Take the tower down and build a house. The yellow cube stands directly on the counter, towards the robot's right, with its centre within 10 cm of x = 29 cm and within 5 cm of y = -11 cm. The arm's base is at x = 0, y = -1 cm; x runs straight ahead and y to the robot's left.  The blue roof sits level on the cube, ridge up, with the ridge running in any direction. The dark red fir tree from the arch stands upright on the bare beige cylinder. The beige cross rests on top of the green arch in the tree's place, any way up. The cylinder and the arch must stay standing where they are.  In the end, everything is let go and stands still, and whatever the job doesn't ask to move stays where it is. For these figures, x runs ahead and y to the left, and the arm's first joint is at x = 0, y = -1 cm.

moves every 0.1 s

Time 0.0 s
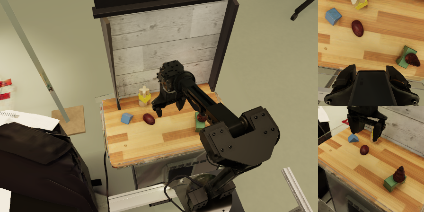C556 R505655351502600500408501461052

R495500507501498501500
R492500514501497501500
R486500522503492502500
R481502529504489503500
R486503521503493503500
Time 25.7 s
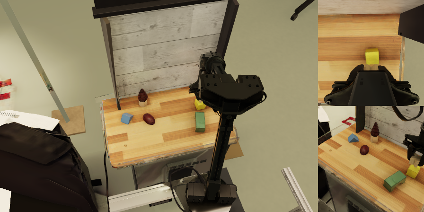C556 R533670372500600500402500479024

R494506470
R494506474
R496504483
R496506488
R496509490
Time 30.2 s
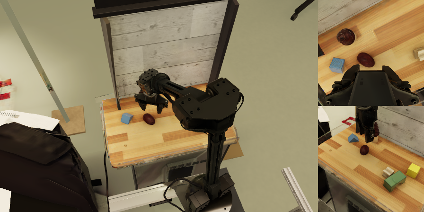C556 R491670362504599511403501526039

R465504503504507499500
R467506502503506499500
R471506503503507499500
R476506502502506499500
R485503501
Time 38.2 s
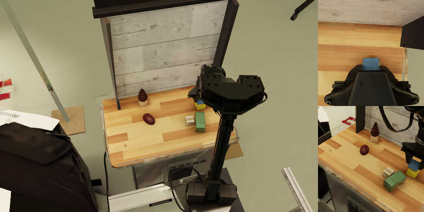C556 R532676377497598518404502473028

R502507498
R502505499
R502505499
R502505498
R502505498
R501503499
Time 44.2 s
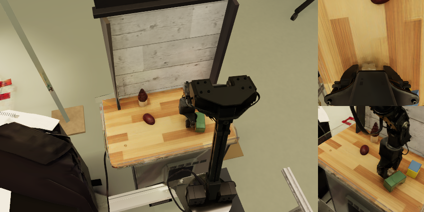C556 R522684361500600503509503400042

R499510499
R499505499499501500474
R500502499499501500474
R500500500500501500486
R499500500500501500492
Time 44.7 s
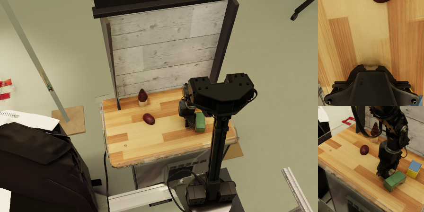C556 R522685360500600502509502400024

R499500500500501501492
R499500500500501501492
R501490503
R502480507
R502469506
R501461506
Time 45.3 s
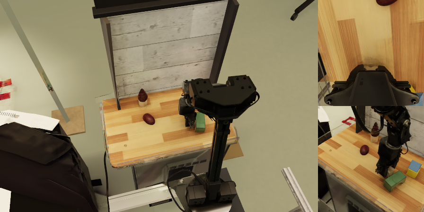C556 R522680359500600497509497400024

R500471505
R501487504
R502495502
R502496502
R501496502
R501496502
R501496502
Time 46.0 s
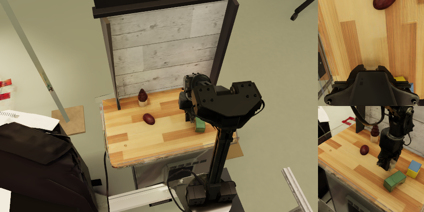C556 R521676360500600499509499400024

R501497502
R501499501
R500500500
hold
R508498498500502500490
R516497496500504500490
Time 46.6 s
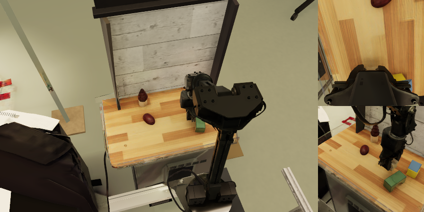C556 R523674361500600500507500400024

R514498496500503500490
R511504496499502500490
R510508495
R510509495499502500490
R509509495
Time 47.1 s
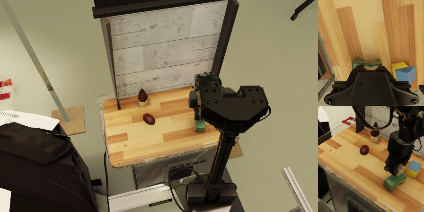C556 R529674360500600502503502400024

R507508496
R504506497
R502507497
R500510497
R500512498
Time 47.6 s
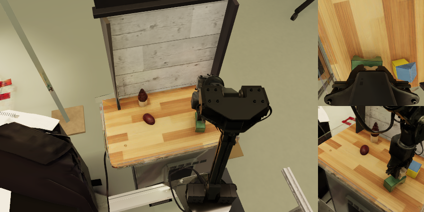C556 R531676360500600503502503400024

R500510497
R500507497
R499505497
R499505497
R499505497
R499505498
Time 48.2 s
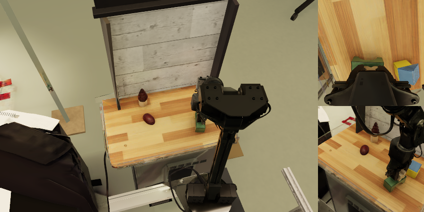C556 R531677360500600503502503400024

R500503498
R500502499
hold
hold
hold
R500500500500501500522
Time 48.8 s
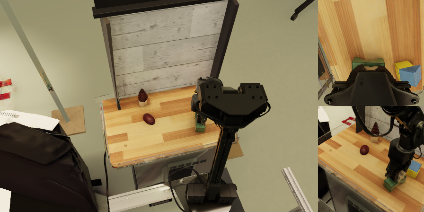C556 R531678360500600502503502400027

R500500500500501500522
R500500500500501500515
hold
hold
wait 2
R500490503
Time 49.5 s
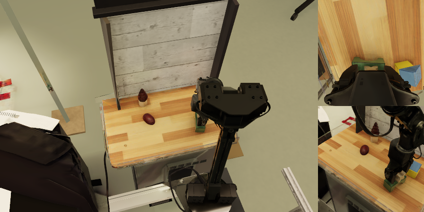C556 R531678359500600501503501400045

R500480506
R500470505
R501463505
R501460504503500499500
R501461504503500499500
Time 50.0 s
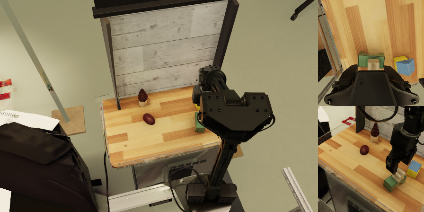C556 R530666359500600497503497400045

R501475503
R501488504503501499500
R501495501
R501495501
R501496501
R501496501
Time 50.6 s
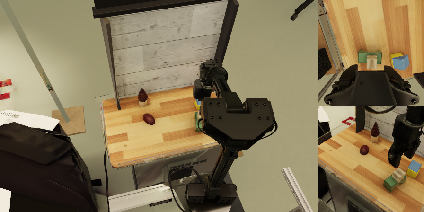C556 R531662359500600499503499400045

R500496501
R500497501
hold
hold
hold
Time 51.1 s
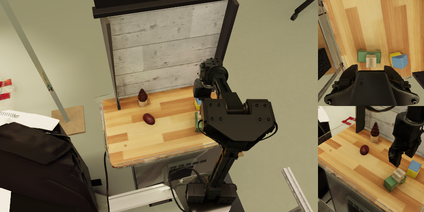C556 R531661360500600499503499400045

hold
hold
hold
hold
hold
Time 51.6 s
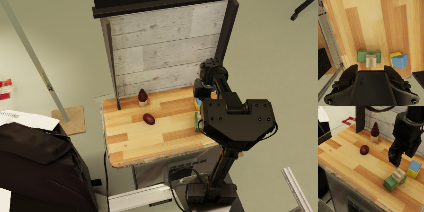C556 R531661360500600499503499400045

hold
hold
hold
hold
hold
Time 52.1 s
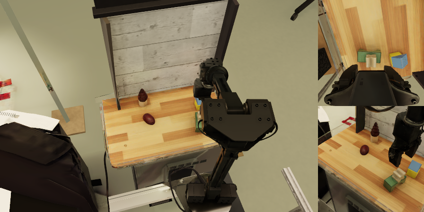C556 R531661360501600499503499400045

done
